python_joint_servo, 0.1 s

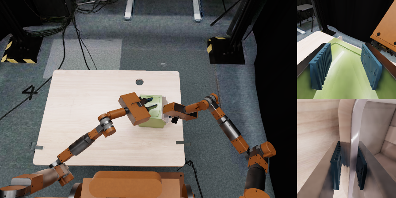R joints 145 -64 -139 -80 71 77 -138, 510 -154 49, 19 51 -84, 3 85 52, 14. L joints -109 -91 143 -103 -15 50 -2, 530 -67 163, 48 -77 -42, -85 -53 1, 37. Camera -37 -47 1274, 47 0 -88, 1 -100 0
right.servo_j([2.532, -1.111, -2.421, -1.390, 1.247, 1.340, -2.405])
right.gripper.move(0.014)
left.servo_j([-1.911, -1.594, 2.504, -1.795, -0.265, 0.868, -0.027])
left.gripper.move(0.037)

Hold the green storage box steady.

right.servo_j([2.529, -1.105, -2.426, -1.390, 1.246, 1.334, -2.418])
right.gripper.move(0.000)
left.servo_j([-1.903, -1.593, 2.503, -1.783, -0.267, 0.841, -0.017])
